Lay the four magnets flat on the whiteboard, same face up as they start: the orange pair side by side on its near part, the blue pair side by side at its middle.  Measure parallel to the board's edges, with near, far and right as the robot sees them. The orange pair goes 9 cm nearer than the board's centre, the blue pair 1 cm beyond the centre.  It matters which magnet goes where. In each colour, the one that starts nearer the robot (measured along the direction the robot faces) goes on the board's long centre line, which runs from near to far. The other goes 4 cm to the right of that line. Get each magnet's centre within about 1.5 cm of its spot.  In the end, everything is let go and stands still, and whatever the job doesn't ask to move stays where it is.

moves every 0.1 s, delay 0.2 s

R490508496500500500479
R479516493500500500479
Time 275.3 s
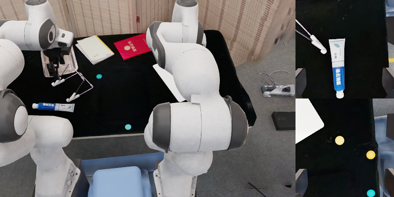C552 R531722456500600501494501400085e528637337 L408723459500600498495498400085e402637342

R469526489500500500481
R460533486
R458536483
R459536482
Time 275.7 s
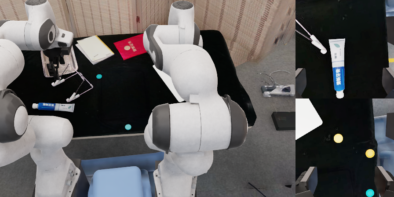C552 R526726455501600501495501400064e528637337 L408723459500600498495498400085e402637342

R460535482
R462534483
R463535484
R463537484
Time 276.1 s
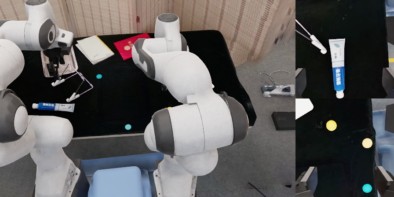C552 R514736451501600501496501400064e529637337 L408723459500600498495498400085e402637342

R463537485
R464540485
R464542486
R464543486498502501500
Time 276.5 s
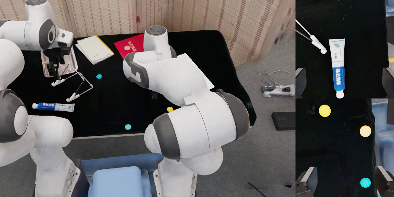C552 R505745447501600503496503400064e529637338 L408723459500600498495498400085e402637342

R465545486497502501500
R465546486497502501500
R466546486497502501500
R467548486497502501500
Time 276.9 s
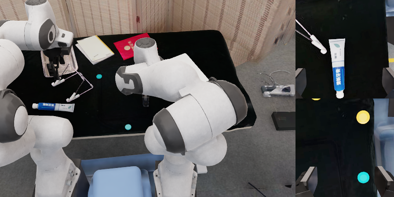C552 R496755444501600504496504400064e528634345 L408723459500600498495498400085e402637342

R468549486497502501500
R469549486497502501500
R471551486496502501500
R472553486496502501500
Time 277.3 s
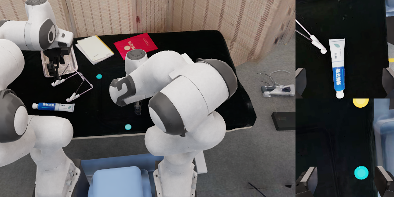C552 R487767441501600504496504400064e525631358 L408723459500600498495498400085e402637342

R474551487496502501500
R480540490496501501500
R485536494497501500500
R489531498
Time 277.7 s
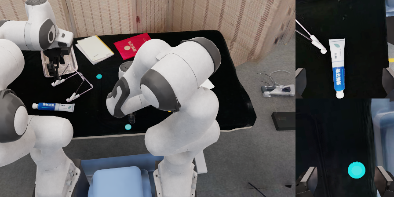C552 R481780438500600503495503400064e519629374 L408723459500600498495498400085e402637342

R490529500
R491527498497502501500
R490524497497502502500
R492519498497501502500
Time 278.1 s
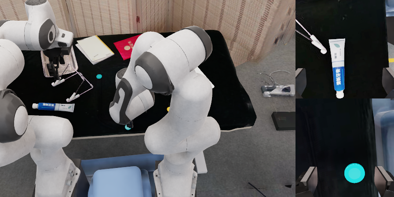C552 R479786437502600503495503400064e517631387 L408723459500600498495498400085e402637342

R494517499497501502500
R495516499
R495516499
R494516497
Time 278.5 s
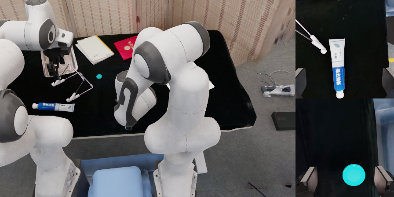C552 R479790437501600502495502400064e517632395 L408723459500600498495498400085e402637342

R493517496
R493514495
R493511496
R494509497
